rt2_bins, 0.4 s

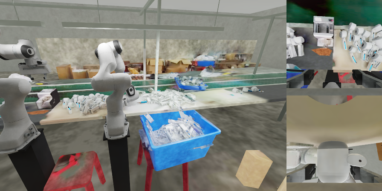R 280 -254 49, -25 95 -17, -97 -25 2, 68. L 336 298 314, 1 -2 -100, 3 -100 2, 78. Camera -804 -339 559, 91 -19 -37, -20 -98 0

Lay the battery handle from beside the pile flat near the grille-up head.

0 131 114 134 127 128 128 30 128 128 128 128 128 128 1
